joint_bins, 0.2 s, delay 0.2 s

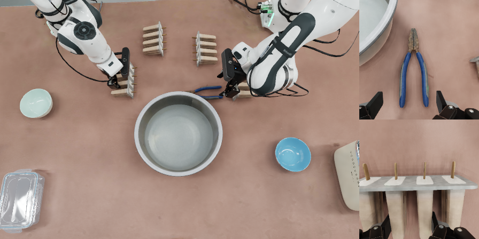R joints -14 13 47 -158 -28 166 -30, 288 -267 31, 1 6 -100, 100 0 1, 61. L joints 0 29 -25 -126 137 203 -71, 354 185 75, 1 -50 -86, -100 -1 0, 84. Camera 830 29 1042, -32 -2 -95, 2 100 -3

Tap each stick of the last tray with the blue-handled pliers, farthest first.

128 128 128 128 128 128 128 60 128 128 128 128 128 128 128 240
